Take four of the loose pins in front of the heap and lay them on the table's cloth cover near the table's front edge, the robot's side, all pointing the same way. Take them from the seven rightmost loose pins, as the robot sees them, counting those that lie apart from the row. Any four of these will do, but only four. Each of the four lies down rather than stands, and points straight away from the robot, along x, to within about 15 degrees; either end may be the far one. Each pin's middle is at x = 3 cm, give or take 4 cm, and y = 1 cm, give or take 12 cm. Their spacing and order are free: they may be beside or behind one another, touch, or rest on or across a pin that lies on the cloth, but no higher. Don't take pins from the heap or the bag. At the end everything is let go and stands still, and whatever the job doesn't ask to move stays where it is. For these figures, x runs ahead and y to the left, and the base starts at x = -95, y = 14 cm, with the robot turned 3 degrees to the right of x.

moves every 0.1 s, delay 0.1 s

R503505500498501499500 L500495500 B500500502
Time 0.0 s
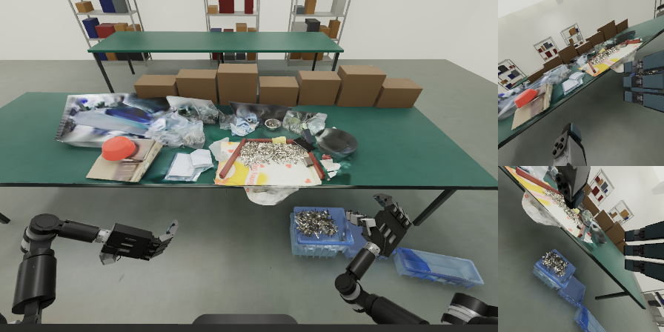C544 R614680376477573565403488479114e612644266 L397692361470534589595502531114e382643270 E500545

R505508501496502499500 L501488501
R506509502495503498500 L501487501
R503506502497502499500 L501490501
R502506502497502500500 L501489501
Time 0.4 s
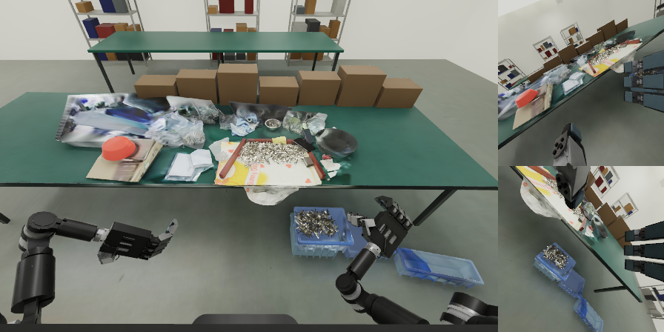C544 R617684375482578560402491483114e611644267 L397690360470534589595503531114e382643271 E500545

R504508502496502499500 L501487501
R505509502496502498500 L501487501
R505509502495502498500 L501486501
R502504502 L501491501
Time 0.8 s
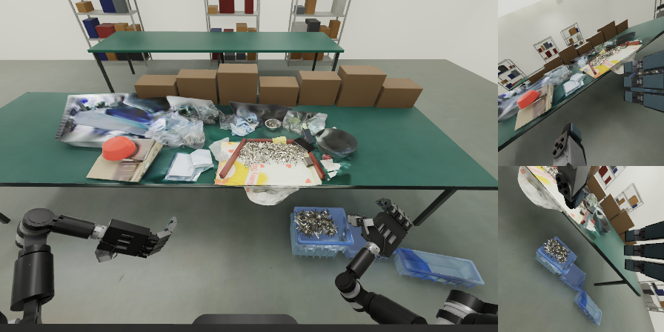C544 R620689375487582555401492487114e610644268 L397685360470534589595503531114e382643271 E500545

R502504502498502500500 L501491501
R505508502497503499500 L501488501
R505509502496502498500 L501487501
R505509502495502498500 L501487501
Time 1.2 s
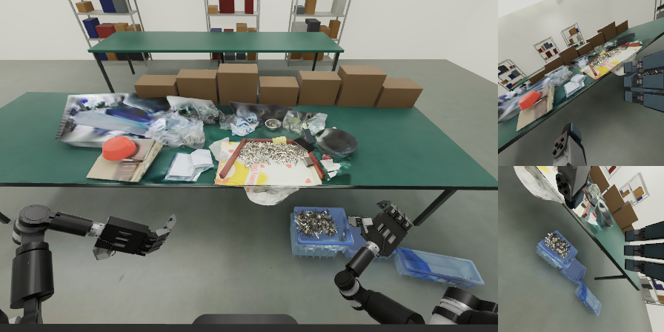C544 R622693375491586550401494491114e608643270 L397682360470534589595503531114e382643272 E500545

R503506502497502499500 L501489501
R503507502497502499500 L501489501
R504509503496502499500 L501487501e494499502
R505509503495503499500 L501486501e493498502
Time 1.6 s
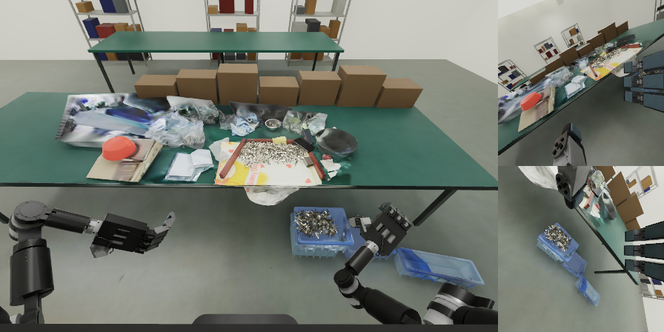C544 R625697376495589544400497495114e606643273 L397677360470534589595502531114e382643274 E500545

R505509503495503498500 L501486501
R503508503497502499500 L501488500
R504508502496502499500 L501488501
R505509502495502498500 L501487501
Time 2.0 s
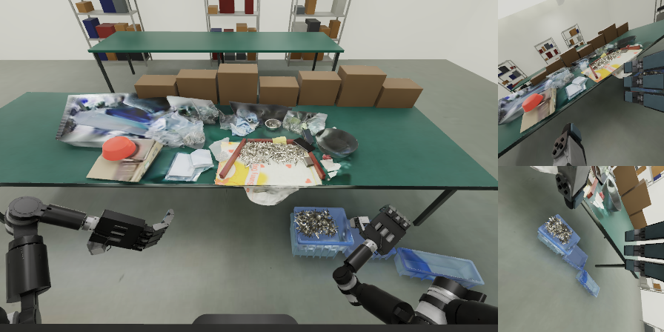C544 R628702376500593537400500499114e603642276 L397673360470534589595503531114e380642275 E500545

R505509503496502498500 L501487501
R504509503496503499500 L501487500
R503507503496503499500 L501488500e493498502
R503507504496502499500 L501488501e491498502
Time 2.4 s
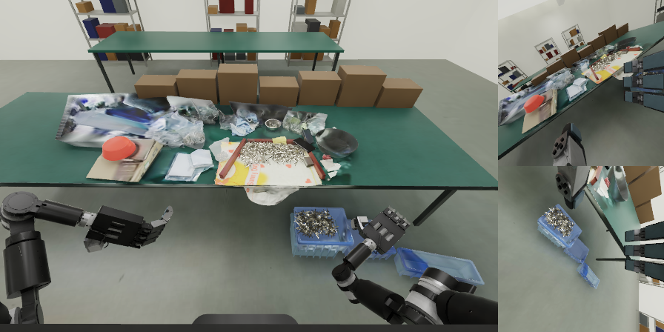C544 R632707376505595529400504504114e598641282 L397668360470534589595502531114e379642277 E500545

R504509504496502498500 L501487501
R504510503496502498500 L501487501
R502508504496502498500e495503509 L501487501
R503508504497502499500 L501490500
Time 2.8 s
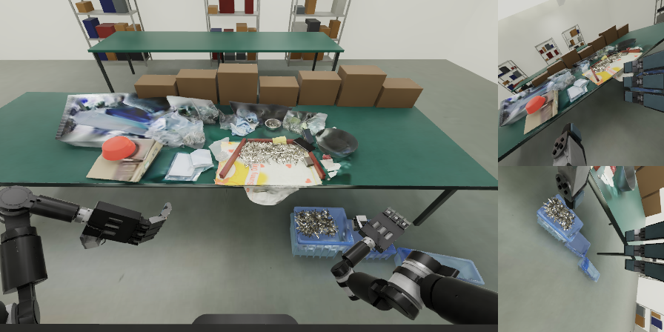C544 R634710376508597522401507507114e590637290 L397663361470535589595503531114e377641279 E500545

R502508503497502500500 L501491500e488504503
R502506504497502499500 L501491501e485503504
R502507503498501499500 L501492501
R501506503498501499500 L501492500
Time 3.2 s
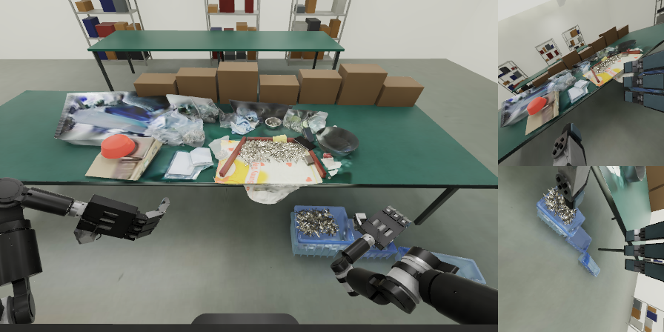C544 R637713374512598516401510510114e590638291 L397658360470534589595502531114e374642281 E500545

R502505503498501499500e495502508 L501493500
R501504503499501500500 L501494501e489500501
R500504503499501500500 L501494500e486502503
R500503503499501500500 L501496500
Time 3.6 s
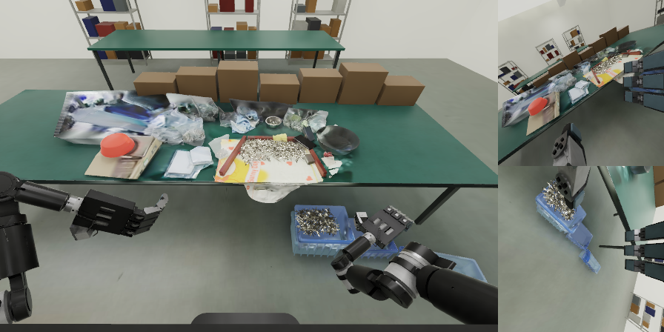C544 R641714373513598512401512512114e590637292 L399653360470534589595502531114e373641283 E500545

R500502503499501499500 L501496500
R500503503 L501496500
R500503503500500500500 L500496500e491501502
R500502503499501500500 L500495500e489500501
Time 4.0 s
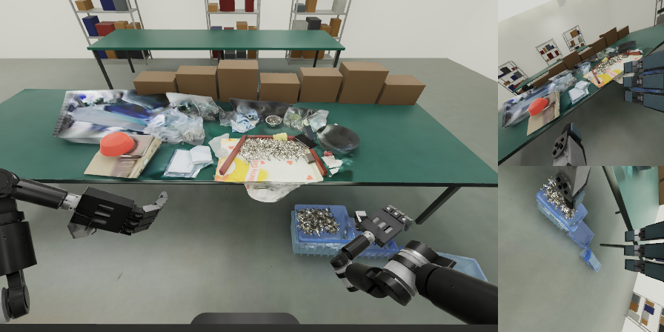C544 R641713373514599509402513513114e590636293 L399650360471534589595502530114e371640284 E500545

R500502503 L501496500
R499501503 L501497500
R499501503500500499500 L501497500
R499501504 L501497500
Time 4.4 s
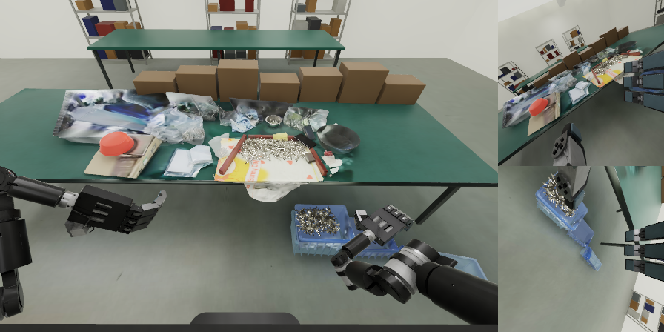C544 R639713375514599507402514512114e589635294 L396648357469534589595502532114e367638281 E500545

R499502503500501500500 L501497500e493501501
R499501503 L501497500e492499499
R499501503 L501498500
R500501503500500500500 L501497500
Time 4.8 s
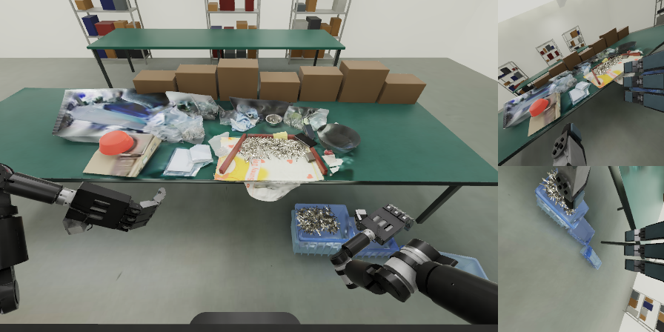C544 R639712375515599506402515513114e589635295 L396645357469534589595502532114e365636282 E500545

R499501503 L501497500
R499501503500501500500 L500497500
R499501503 L501497500
R499501503500500500500 L501497499
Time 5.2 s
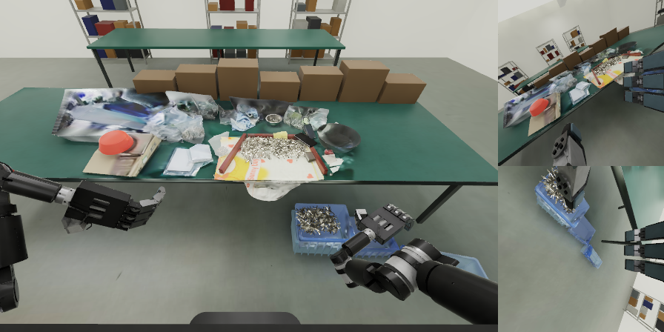C544 R642716371516599504402515516114e589638294 L398647360471534589595502530114e364639287 E500545

R499501503 L501498499
R498500503 Le495499499
R498499503 Le495498498
R498499503
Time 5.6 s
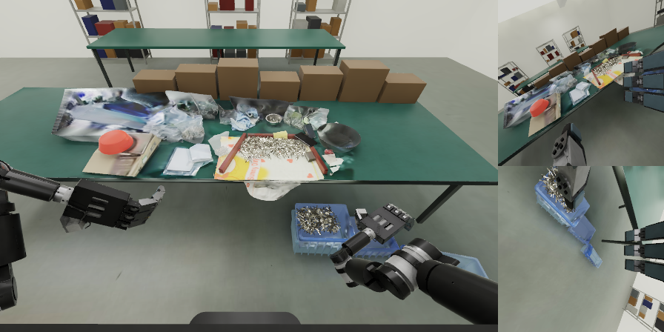C544 R642716372516599503402515516114e589638294 L398646360471534590595502530114e363639288 E500545

R499499502
R498499502
R498499503
R498499503
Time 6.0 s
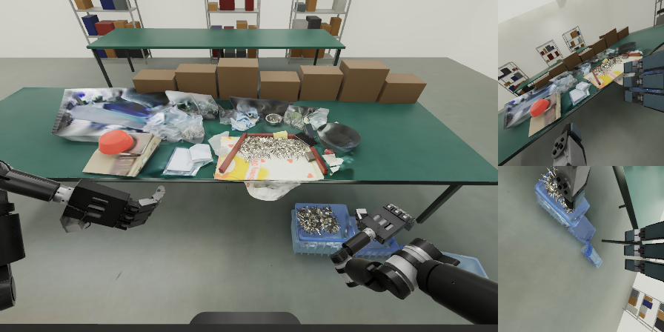C544 R643716372516599503402515516114e589638294 L398646360472534590596502529114e363639287 E500545

R498499503
R498499502
R498499502
R498499503
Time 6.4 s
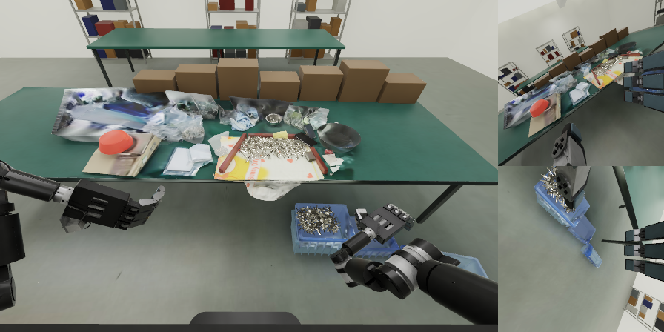C544 R643716372516599503402515516114e590638294 L398645360472534590596502529114e363639287 E500545

R498499503
R498499503
R498499503
R498499502
R498499502
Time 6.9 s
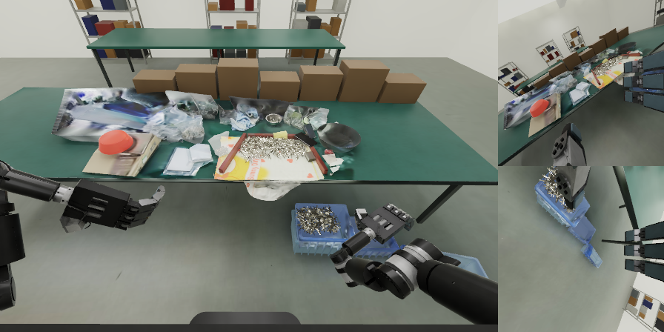C544 R642716372516599503402515516114e590638294 L398645360472534590596502529114e363639287 E500545

R498498503
R498499503
R498499503
R498499503
R498499502
R498499502
R498499503
R498499503
R498499503
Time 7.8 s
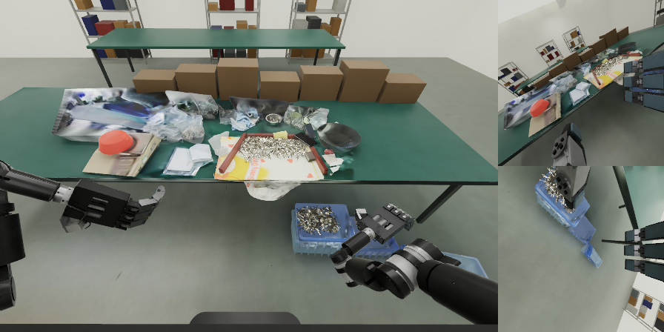C544 R642716372516599503402516516114e590638294 L398645360472534590596502529114e363639288 E500545

R498499503 B504502501
R498499502 B509504501
R498499502 B513506502
R498499503 B516508502
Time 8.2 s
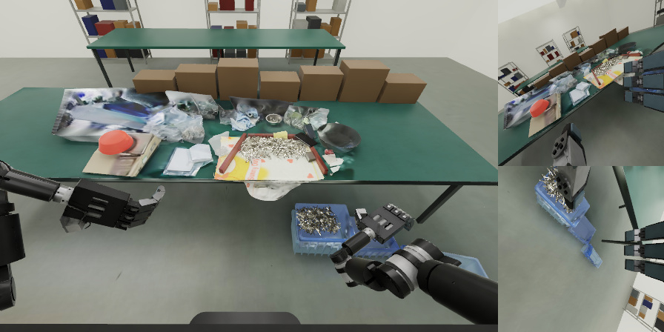C544 R642716372516599503402515516114e589637295 L398645360472534590596502529114e362639288 E500545

R499499503 B517508502
R498499503 B518508503
R498499503 B518508503
R498499503 B518509502
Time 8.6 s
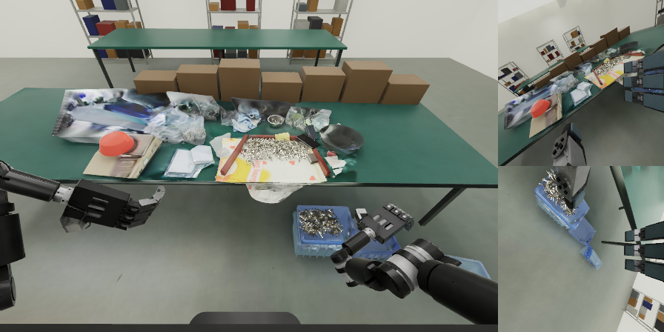C544 R637712376516599503402515514114e586634298 L393642361470534589595502531114e359635288 E500545

R498499502 B518509502
R498498502 B517509503
R498498503 B517509503
R498499503 B517508503
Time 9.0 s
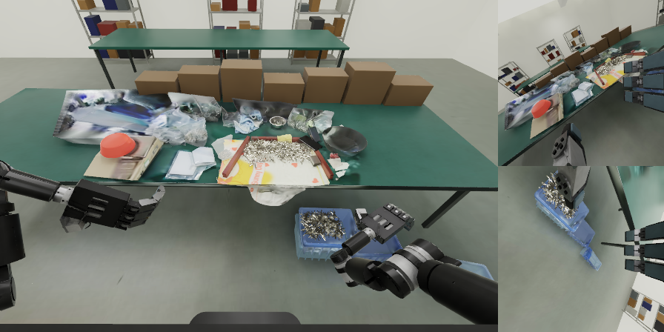C545 R641716371516599503402516515114e589637293 L397646357471534590595502530114e362639284 E500545

R498499503 B517508503
R498499503 B518508503
R498499503 B518509502
B518509502
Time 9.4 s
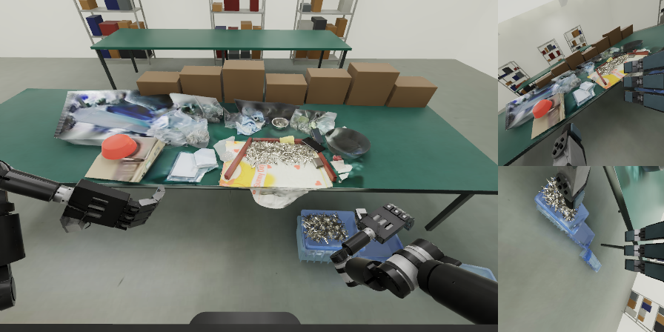C544 R640713374516599503402516515114e587634297 L396642362471534590595502530114e360636289 E500545

B518509503
B517509503
B517508503
B517508502
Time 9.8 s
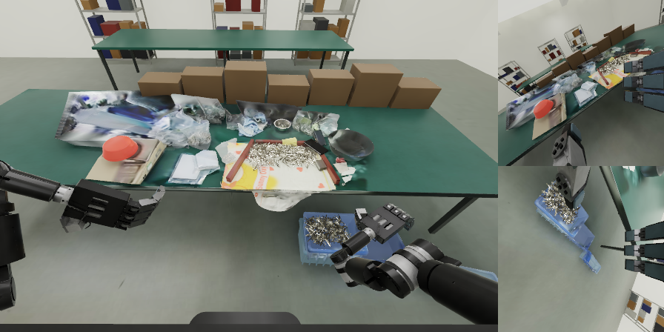C545 R641714373516599503402515513114e590636295 L397644356470534589595502532114e363637283 E500545

B517508502
B518509503
B518509503
B518509503
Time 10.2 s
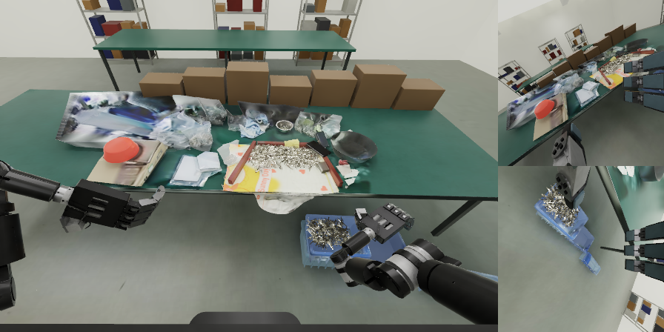C545 R639715372516599504402515513114e589637294 L395645354469534589595502532114e362638281 E500545

B518509503
B517508503
B517508502
B517508502
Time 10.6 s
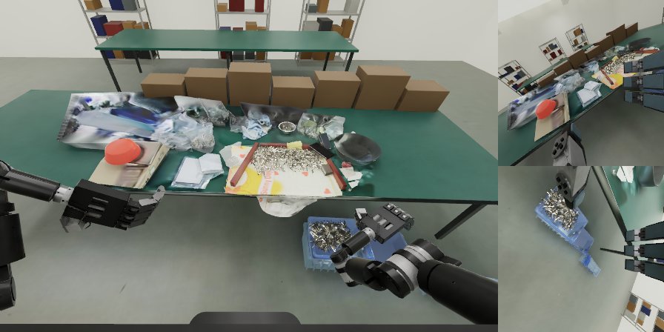C545 R641712374516599503402515514114e589634296 L397642358470534589595502531114e362635285 E500545

B517508503
B518509503
B518509503
B518509503
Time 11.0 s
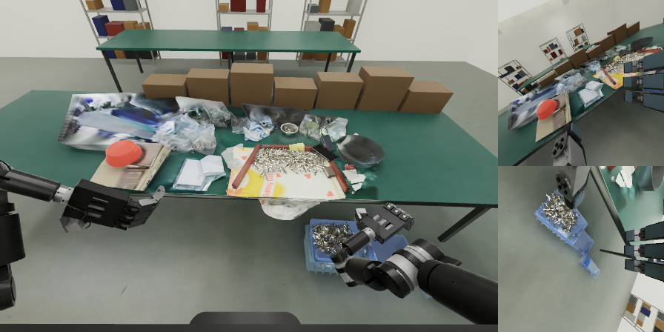C544 R643714376516599504402515513114e593636297 L400644357469534589595502532114e366637284 E500545

B518509502
B517508502
B517508503
B517508503
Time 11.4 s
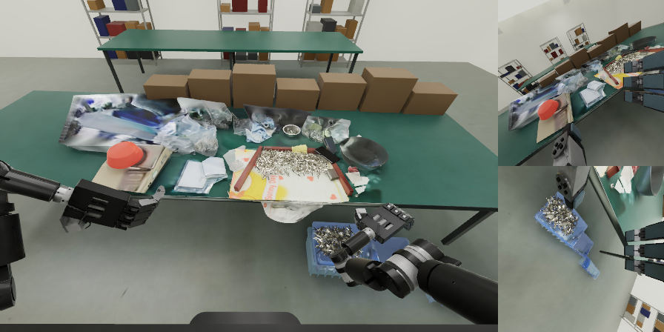C544 R643716371516599503402515515114e591637293 L399645357471534589595502530114e364639284 E500545

B517509503
B518509503
B518509502
B518509502
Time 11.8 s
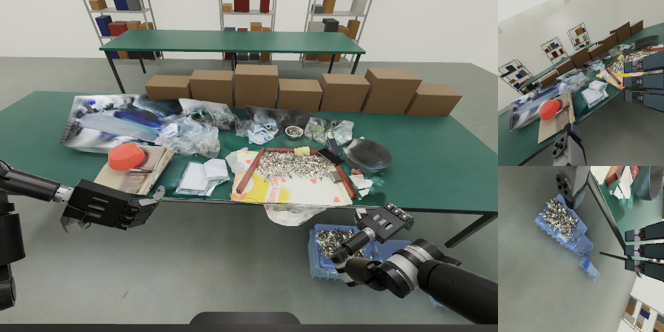C544 R641713374516599504402515514114e590634296 L397642358470534589595502531114e363636285 E500545

B518508502
B517508503
B517508503
B517508503
